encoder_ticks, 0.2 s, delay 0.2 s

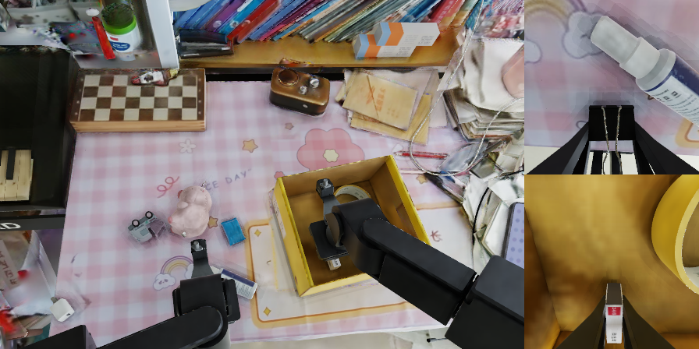R joints -61 29 89 -70 -83 -30 65, 502 -197 29, 0 0 -100, 20 -98 0, 14. L joints 48 -13 -81 85 72 77 -67, 400 40 22, 0 0 -100, 12 -99 0, 38. Camera 319 10 772, 42 -10 -90, -7 -99 8
1355,2382,3064,1256,1103,1707,2787,14,2598,1904,1123,3020,2865,2923,1284,38

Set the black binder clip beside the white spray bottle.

1348,2383,3062,1249,1103,1704,2794,61,2603,1902,1120,3029,2867,2930,1279,61
